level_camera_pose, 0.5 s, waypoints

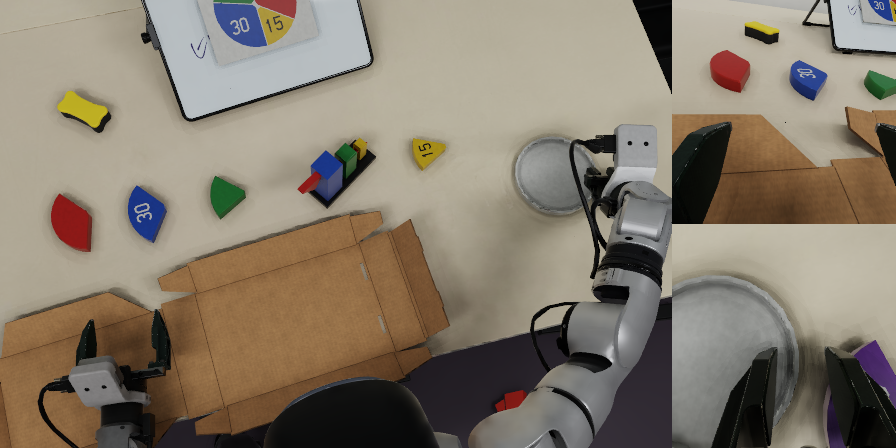R 371 908 365, 3 77 64, 100 0 -4, 29. L -267 874 150, -11 14 98, 98 -14 13, 82. Camera 929, 0 95 31, 100 0 0
R593727341503577564600500496029 L433719287489514598598486513082

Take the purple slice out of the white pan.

R592730341502577563600500496000
